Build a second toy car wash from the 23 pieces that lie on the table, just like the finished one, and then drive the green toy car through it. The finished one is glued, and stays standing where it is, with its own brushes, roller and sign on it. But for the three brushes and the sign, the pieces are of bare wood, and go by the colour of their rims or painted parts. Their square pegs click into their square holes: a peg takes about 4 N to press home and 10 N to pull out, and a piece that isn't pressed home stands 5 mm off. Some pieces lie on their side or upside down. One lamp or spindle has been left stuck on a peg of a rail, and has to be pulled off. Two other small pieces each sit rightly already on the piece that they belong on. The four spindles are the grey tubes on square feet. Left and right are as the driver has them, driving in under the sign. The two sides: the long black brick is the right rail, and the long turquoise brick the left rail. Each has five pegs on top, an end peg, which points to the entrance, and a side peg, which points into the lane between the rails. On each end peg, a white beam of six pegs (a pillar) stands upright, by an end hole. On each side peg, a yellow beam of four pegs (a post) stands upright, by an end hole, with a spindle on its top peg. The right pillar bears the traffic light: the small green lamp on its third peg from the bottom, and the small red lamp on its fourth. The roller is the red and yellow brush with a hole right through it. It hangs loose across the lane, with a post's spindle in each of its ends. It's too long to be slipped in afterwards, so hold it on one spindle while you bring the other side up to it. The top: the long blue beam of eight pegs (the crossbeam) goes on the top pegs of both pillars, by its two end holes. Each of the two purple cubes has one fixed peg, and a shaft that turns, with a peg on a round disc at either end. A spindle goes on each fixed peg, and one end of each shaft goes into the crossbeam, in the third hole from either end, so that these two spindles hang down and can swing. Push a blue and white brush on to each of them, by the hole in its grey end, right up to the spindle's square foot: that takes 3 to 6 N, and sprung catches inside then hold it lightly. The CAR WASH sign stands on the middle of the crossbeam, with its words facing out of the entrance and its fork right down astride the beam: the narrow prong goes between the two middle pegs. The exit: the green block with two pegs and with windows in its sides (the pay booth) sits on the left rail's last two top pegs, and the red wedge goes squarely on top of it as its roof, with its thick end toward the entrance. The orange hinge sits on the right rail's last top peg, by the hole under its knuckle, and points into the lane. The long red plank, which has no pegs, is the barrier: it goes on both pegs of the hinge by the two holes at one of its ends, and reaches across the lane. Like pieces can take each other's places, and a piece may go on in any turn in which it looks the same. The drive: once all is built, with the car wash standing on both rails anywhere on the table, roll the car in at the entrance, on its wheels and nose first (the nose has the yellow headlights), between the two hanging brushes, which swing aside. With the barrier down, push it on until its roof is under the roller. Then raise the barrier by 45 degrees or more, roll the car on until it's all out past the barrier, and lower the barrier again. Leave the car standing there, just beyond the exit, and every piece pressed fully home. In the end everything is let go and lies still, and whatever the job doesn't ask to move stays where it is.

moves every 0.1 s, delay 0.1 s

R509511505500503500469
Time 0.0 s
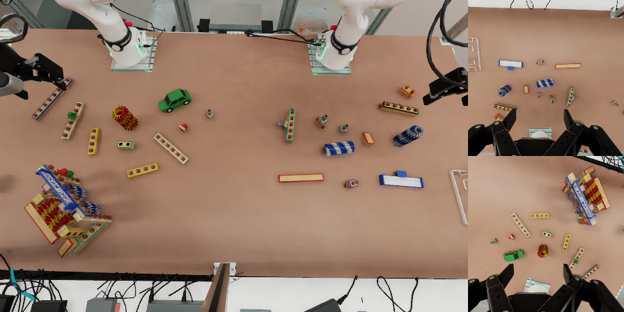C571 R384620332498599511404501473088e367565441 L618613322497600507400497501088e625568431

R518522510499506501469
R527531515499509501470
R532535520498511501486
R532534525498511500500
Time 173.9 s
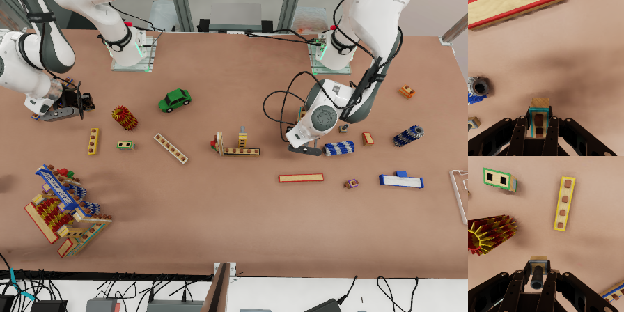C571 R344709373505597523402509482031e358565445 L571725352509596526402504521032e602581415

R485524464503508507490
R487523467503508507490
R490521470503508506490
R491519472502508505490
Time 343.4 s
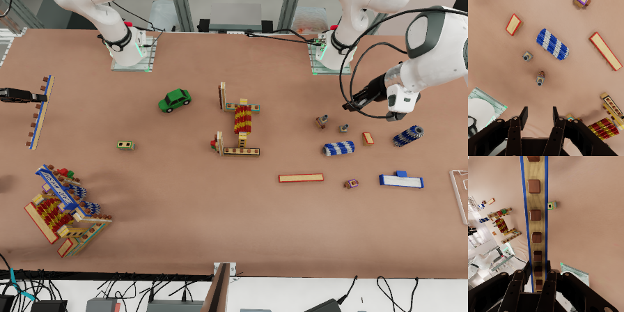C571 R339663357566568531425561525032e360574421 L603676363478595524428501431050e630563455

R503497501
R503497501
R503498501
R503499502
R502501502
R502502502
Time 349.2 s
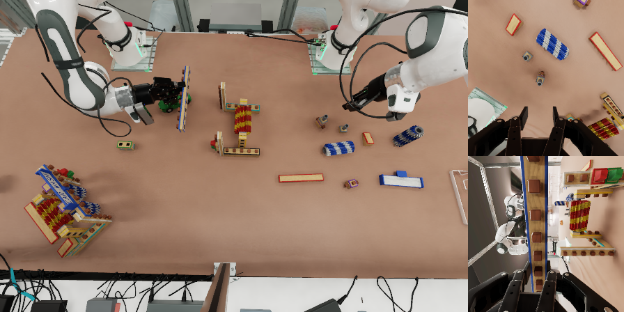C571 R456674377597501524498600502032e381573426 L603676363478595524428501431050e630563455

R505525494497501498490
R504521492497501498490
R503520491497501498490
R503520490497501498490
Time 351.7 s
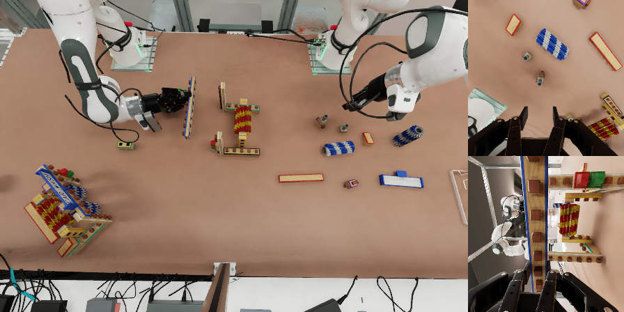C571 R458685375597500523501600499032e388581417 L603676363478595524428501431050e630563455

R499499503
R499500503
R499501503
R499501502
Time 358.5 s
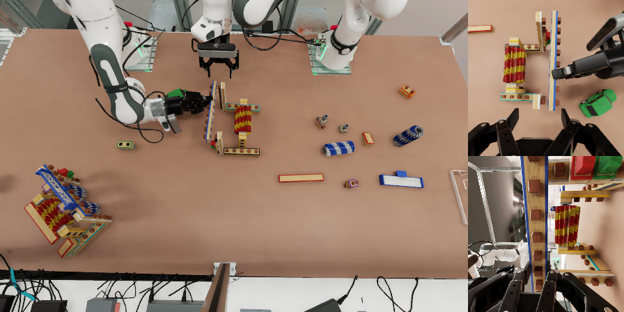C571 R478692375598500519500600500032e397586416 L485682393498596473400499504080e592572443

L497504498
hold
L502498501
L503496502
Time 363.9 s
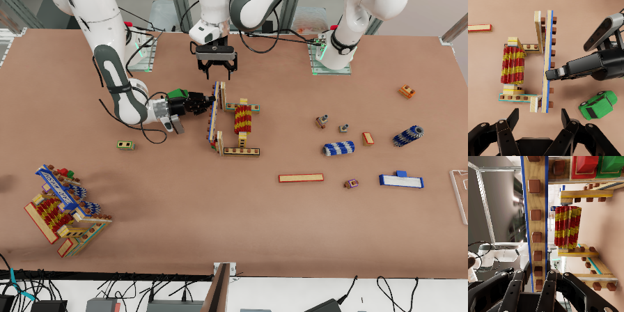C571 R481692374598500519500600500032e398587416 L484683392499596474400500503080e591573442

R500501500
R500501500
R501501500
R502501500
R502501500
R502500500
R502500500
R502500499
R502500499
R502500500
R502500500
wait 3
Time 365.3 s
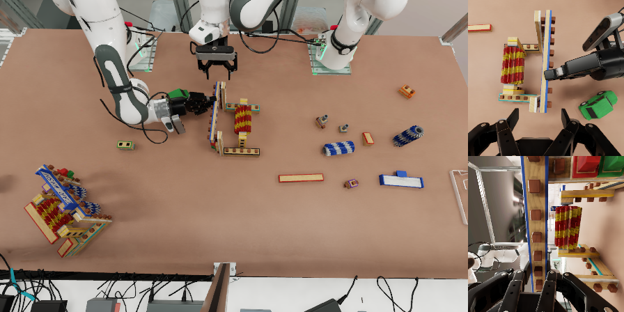C571 R482692374598500519500600500032e398587416 L484684392499596474400500503080e591573442

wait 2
L499506498501503499500
L499512496501505499500
L499513496500505499500
L499515495500503499500
L500513494
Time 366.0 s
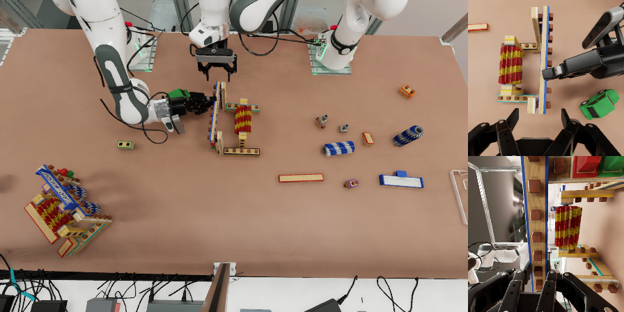C571 R482692374598500519500600500032e398587416 L484687392499597475400500505080e590574441

L501511494
L500507494
L500506494498502499492
L500506493498502499492
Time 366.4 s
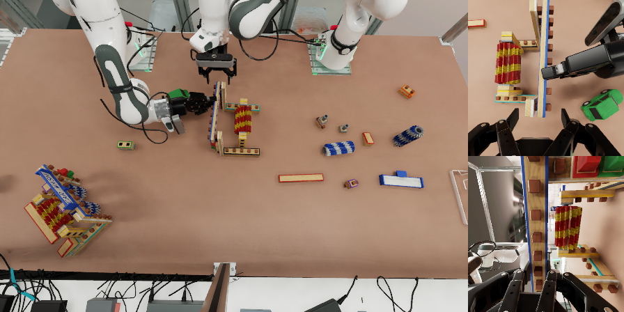C571 R482692374598500519500600500032e398587416 L484690392499597476400500505080e588575439

L500507493498502500492
L500508492498502500500
L501506493498502499500
L502503494498502499500
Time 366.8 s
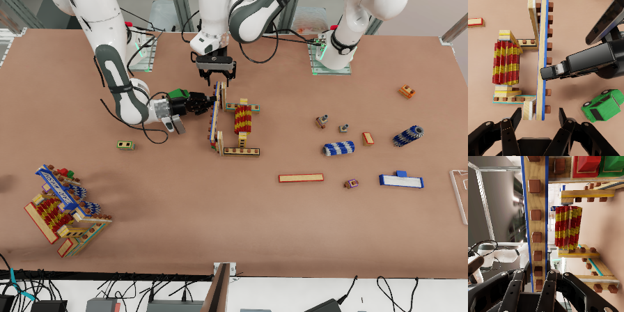C571 R482692374598500519500600500032e398587416 L483692391499597476400500505072e588576439

L501500494498502499500
L501499494497502500500
L501498494497502500500
L501498495498502499500
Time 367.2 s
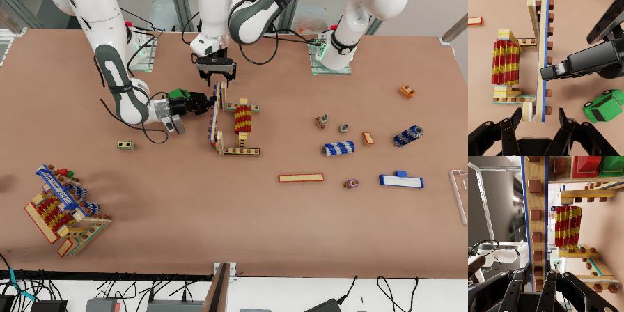C571 R482692374598500519500600500032e398587416 L483693391499597476400500506072e587576438

L502499496
L502499497
L501499498
hold
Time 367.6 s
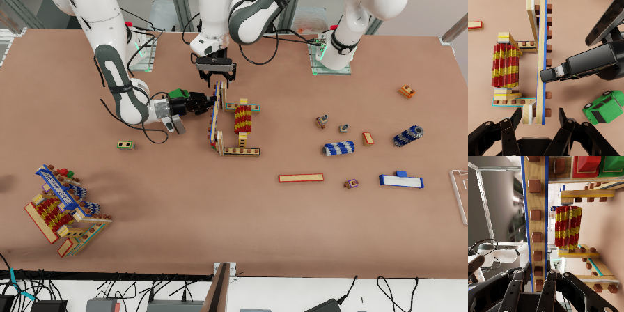C571 R482692374598500519500600500032e398587416 L484693390499597474400501507072e587576438

hold
hold
L500500501500500500460
L500500501500500500460
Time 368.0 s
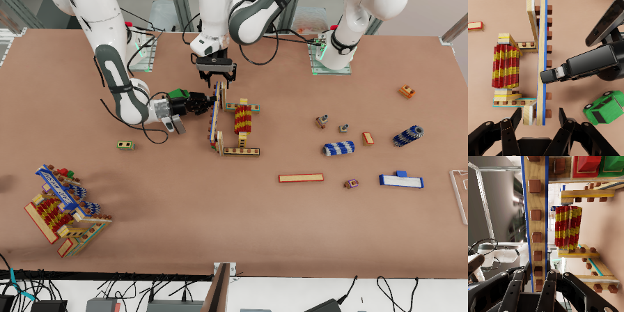C571 R482692374598500519500600500032e398587416 L484693390499597474400501507071e587576438

L500500501500500500460
L500500501500500500460
L500500501500500500460
L500500501500500500460
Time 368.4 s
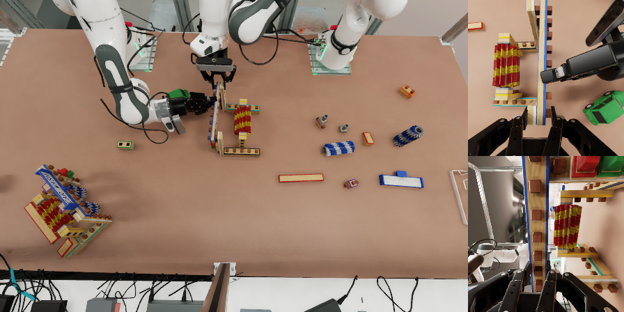C571 R482692374598500519500600500032e398587416 L484693390499597474400501507043e587576438

L500500501500500500460
hold
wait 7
L500500501500500500531
L500500501500500500531
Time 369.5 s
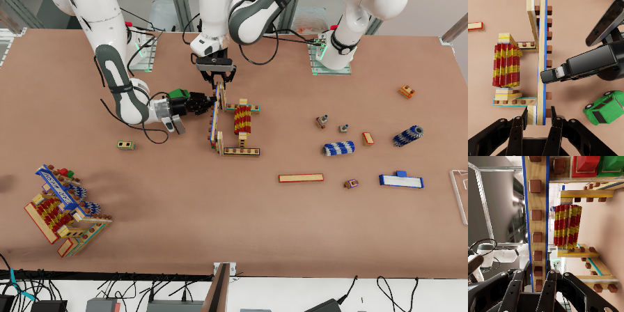C571 R482692374598500519500600500032e398587416 L484693390499597474400501507043e587576438

L500500501500500500531
L500500500500500500524
L501500498500500500511
L502500497
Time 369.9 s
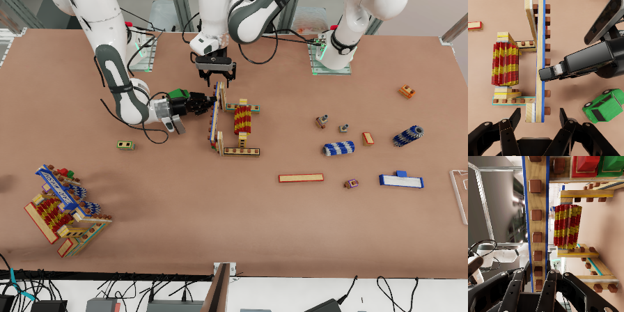C571 R482692374598500519500600500032e398587416 L483693391499597474400501508074e587576438

L502500497
L502500497
L501500498
hold
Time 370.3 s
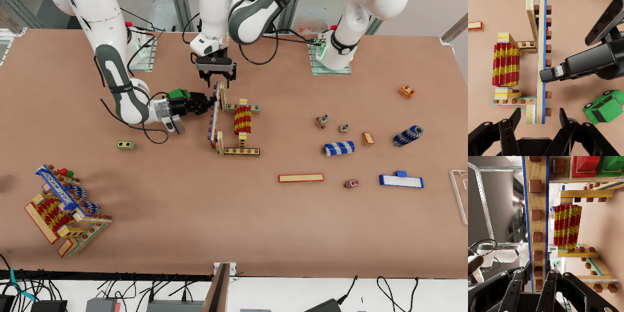C571 R482692374598500519500600500032e398587416 L484693390499597474400501507074e588576439

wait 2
L500485504
L501471508
L500455495497499500500
L500442482495499500500
L499445471494499500506
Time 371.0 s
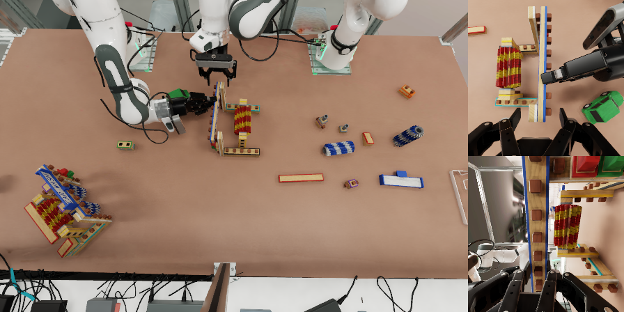C571 R482692374598500519500600500032e398587416 L484685388499596472400501507074e590574440

L498454462494499501506
L498466459494499500506
L497479455495499500500
L496487454495499499500
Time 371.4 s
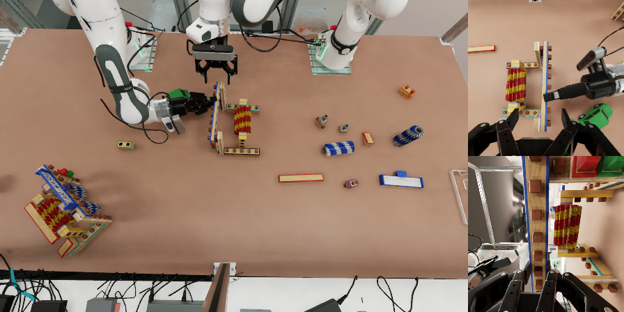C571 R482692374598500519500600500032e398587416 L484672377498594465400500506080e592573440

L494492454495499500500
L492500452495499500500
L489506451495499500500
L487510452495500500500
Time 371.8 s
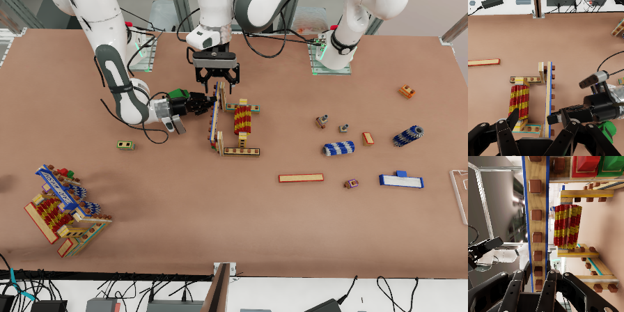C571 R482692374598500519500600500032e398587416 L486670363500591459400501504080e591575437

L485516452495500501500
L484520455495500502500
L485522460495500502500
L486517471497500502500
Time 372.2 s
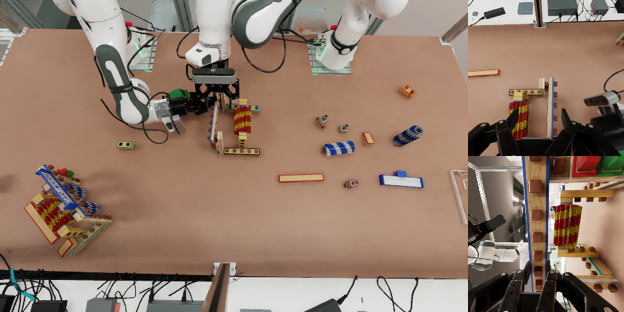C571 R482692374598500519500600500032e398587416 L486675350500589455400502504080e587578432

L486514477497499503500
L486510480497499503500
L487509481497499503500
L488508482497498503500
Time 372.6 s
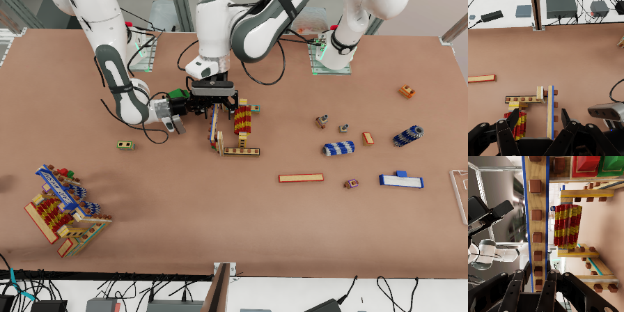C571 R482692374598500519500600500032e398587416 L485680345500588453400503505080e585581429

L489507485498498503500
L489507487498498503500
L488507489498498503500
L489508489498498503500
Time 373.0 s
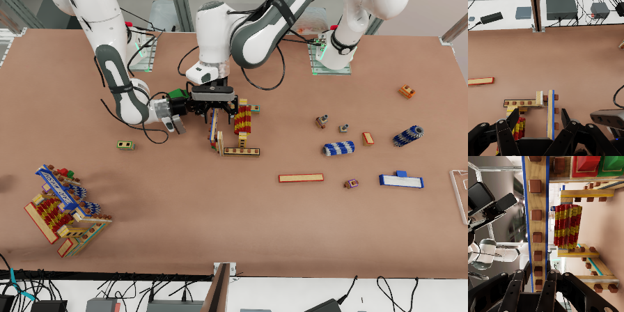C571 R482692374598500519500600500032e398587416 L485682342500587451400503505080e584583428

L489508489498498503500
L489508490499498503500
L489506491499498503500
L489503493499499503500
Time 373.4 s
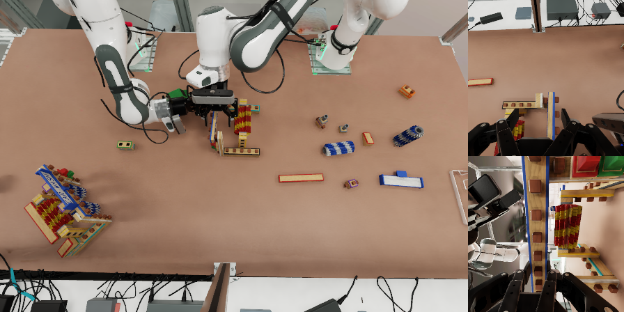C571 R482692374598500519500600500032e398587416 L485684341500587451400503505080e583584427

L489501494499499503500
L489500494499499503500
L490500495499499503500
L490500495499499503500
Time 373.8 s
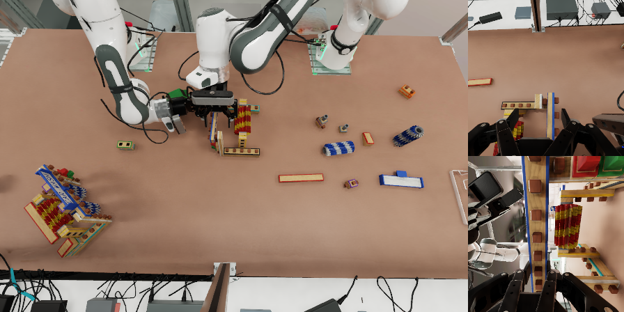C571 R482692374598500519500600500032e398587416 L484684340500587451400502505080e582585427

L491501495499498502500
L494502496
L496502498
L498501500
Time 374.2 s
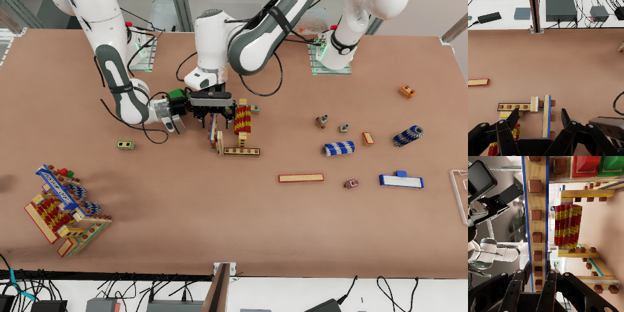C571 R482692374598500519500600500032e398587416 L482685339499587450400500503080e582586426

hold
L501498502
L501498502
L502498502
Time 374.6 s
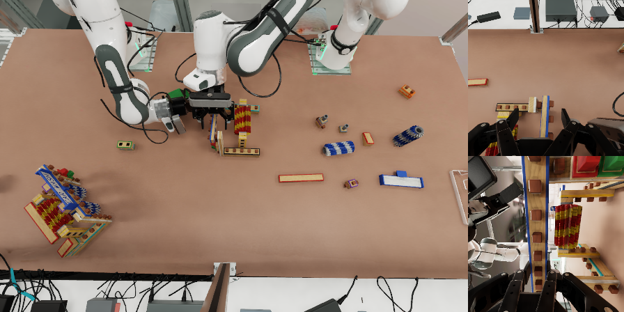C571 R482692374598500519500600500032e398587416 L481685339498587450400500503080e581586426

L503498501
L503498501
L503498500
L503498501
L503498501
L503498501
L503499501
L502499501
L502499502
L502500502
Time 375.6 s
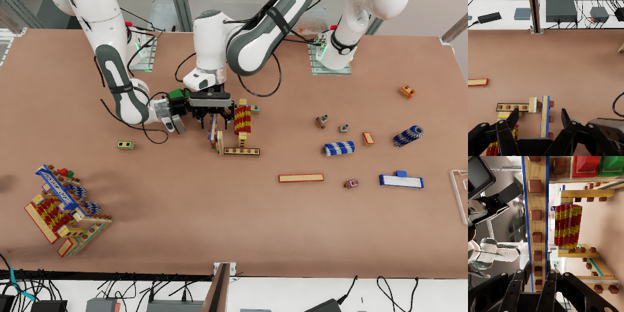C571 R482692374598500519500600500032e398587416 L482684339499587450400500503080e581586426

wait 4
R500499501499501500490
R500498502
R499498502
R500498502
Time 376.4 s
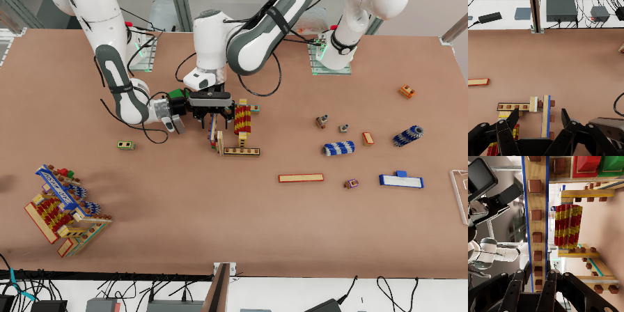C571 R482692375598500519500600500032e398587416 L482685339499587450400501503080e581586426

R500498501499501500490
R501498501
R501498501
R501498501499500500490
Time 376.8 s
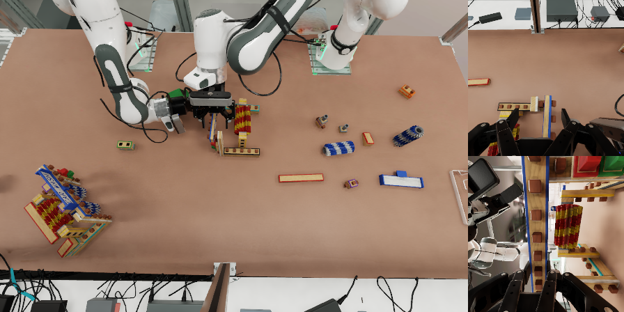C571 R482692375598500519500600499032e398587416 L482684339499587450400501503080e581586426

R502498500
R502498500
R502499500
R502501500500499501490
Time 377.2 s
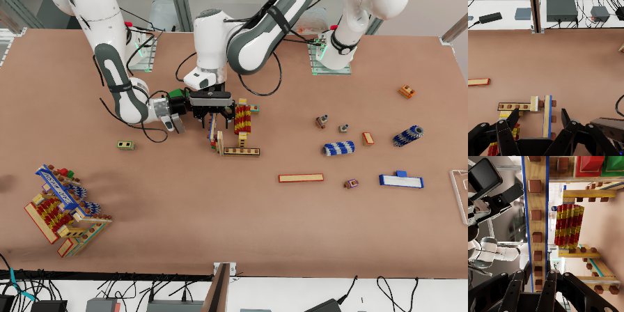C571 R482691375598500519501600499032e398586416 L482684339499587450400501503080e581586426

R502502500
R502502500
R501502500
R501502499
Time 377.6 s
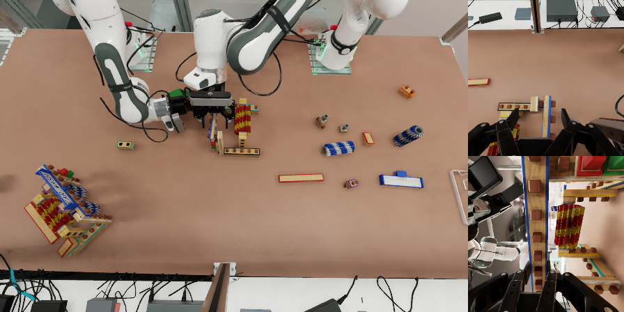C571 R482691375598500519500600498032e398586416 L482684339499587450400501503080e581586426

R501502499501499500490
R501501499
R501501499
R501501499501498500490
R501502499
R501502498
R501502498
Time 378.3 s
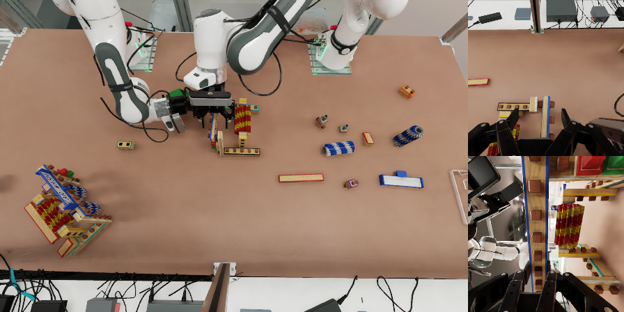C571 R482691375598500520500600499032e398586416 L482684339499587450400501503080e581586426

R501502498501498500490
R501503499
R501503499
R501502499500498499490
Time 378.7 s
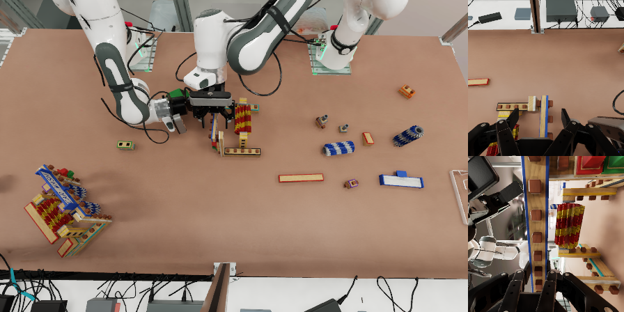C571 R482692375598501521499600499032e398587416 L482684339499587450400501503080e581586426

hold
hold
hold
hold
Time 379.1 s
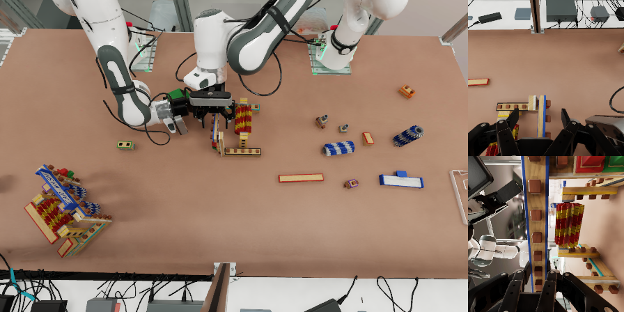C571 R483692375597500523500600499032e399588415 L482684339499587450400501503080e581586426

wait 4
L500506495
L500511491
L500512491
L499514490
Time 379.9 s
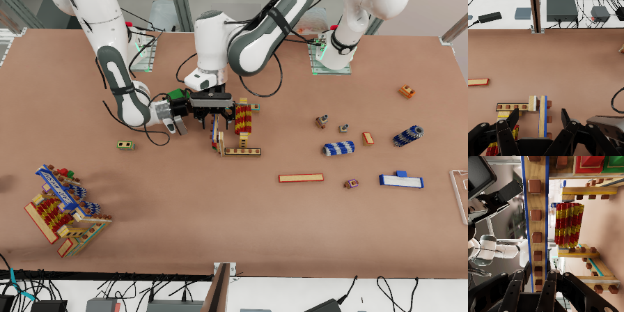C571 R483692375597500523500600499032e399588415 L483686338499587450400500503080e581586425

L498513491
L497512491
L496508492
L496507492499501499492
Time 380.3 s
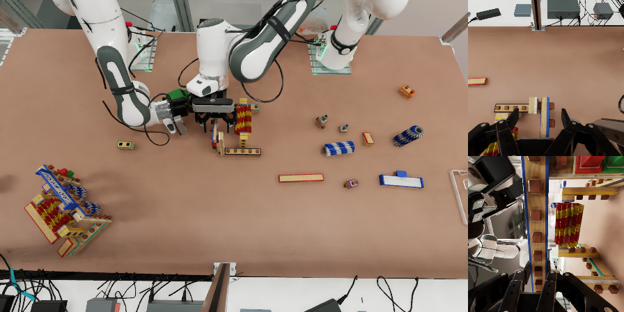C571 R483692374597500523500600499032e399588415 L484690337499587451400500503080e581587424

L495506491499501499492
L495506490498501499492
L494507488
L494505489
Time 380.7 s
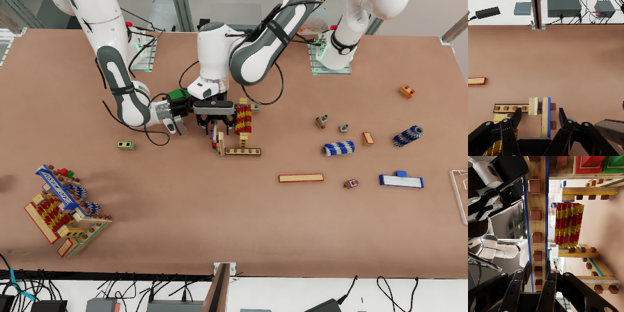C571 R483692374597500523500600499032e399588415 L484692336499587451400501503072e580588423

L493503490
L493501492
L493500492
L493499492
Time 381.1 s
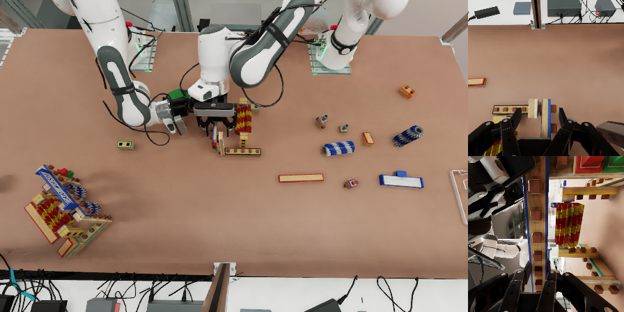C571 R483692375597500523500600499032e399588415 L484693336499587451400501503072e580589423

L493499493
L494500494
L496501496
L498501498
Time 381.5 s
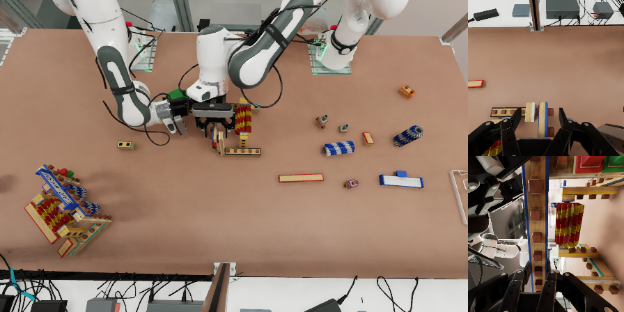C571 R483692375597500523500600499032e399588415 L483693334499587450400501504072e579590422

hold
hold
L502498502
L502498502
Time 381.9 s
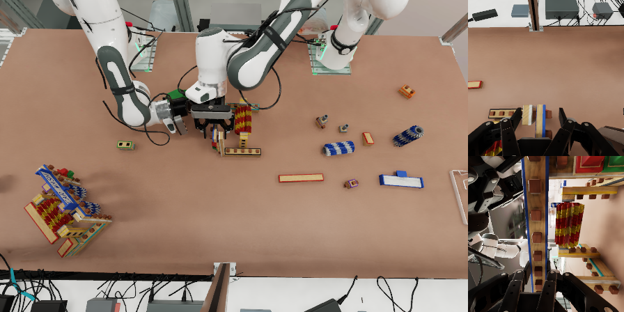C571 R483692375597500523500600499032e399588415 L482693334499587450400501504072e578591422

L502498502
L503498501
L503498501
L502499501
L502499501
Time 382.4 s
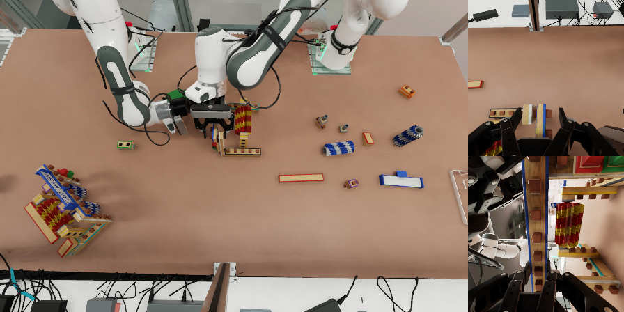C571 R483692375597500523500600499032e399588415 L482693334499587450400501504072e578591422

L502498501
L502498501
L501498501
L501499501
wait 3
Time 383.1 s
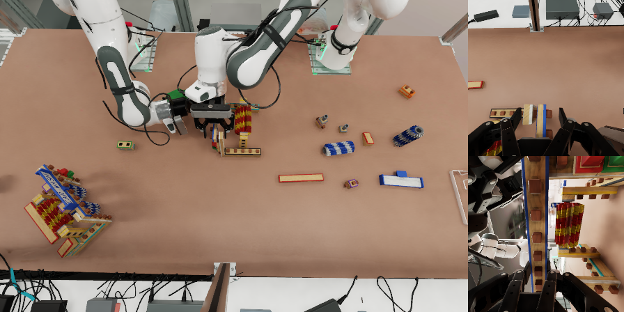C571 R483692375597500523500600499032e399588415 L482692334499586450400501503072e578591422

hold
L501501501501500500460
L501501501501500500460
L501501501501500500460
L501500501501500500460
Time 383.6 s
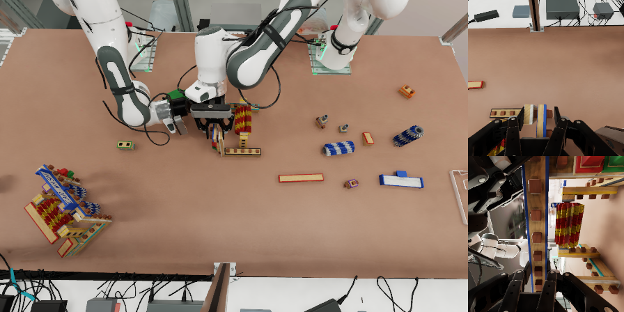C571 R482692375597500523500600499032e399588415 L482692334500586450400502503043e578591422

L500501501501500500460
L500501501501500500460
L500501501501500500460
hold
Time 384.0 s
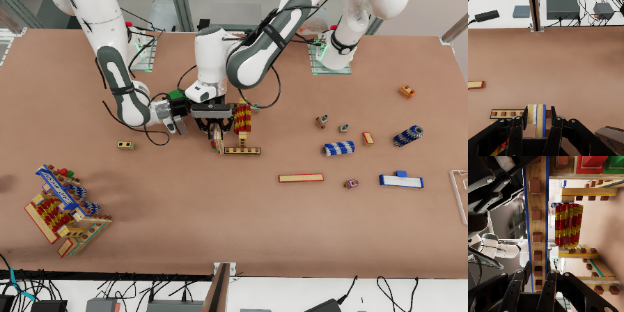C571 R482692375597500523500600499032e399588415 L482692334500586450400502503043e578591422

hold
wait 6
L500501501501500500531
L500501501500500500531
L500501501500500500531
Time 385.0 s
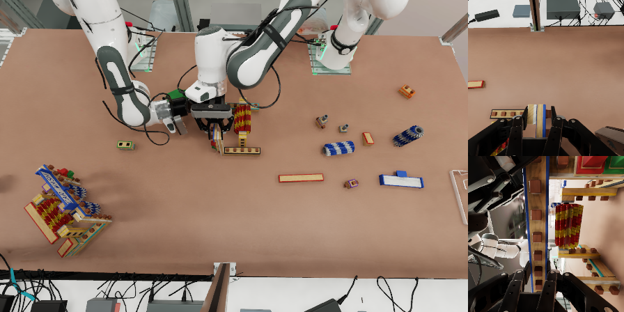C571 R482692375597500523500600499032e399588415 L483692334500587450400502503050e578591422

L499500500500500500524
L499500500500500501511
hold
hold
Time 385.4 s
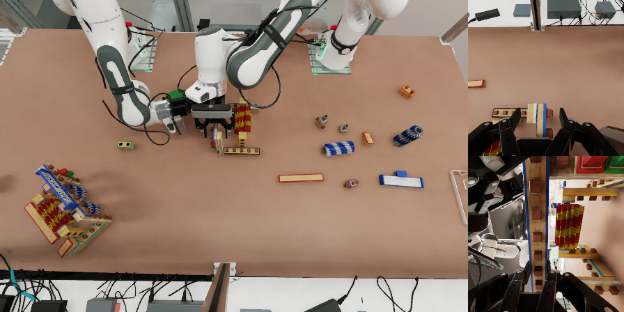C571 R483692375597500523500600499032e399588415 L483693334500587450400502503074e578591422

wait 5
R500500501500500500526
R500500501500500500526
R500500501500500500526
R500501501500500501520
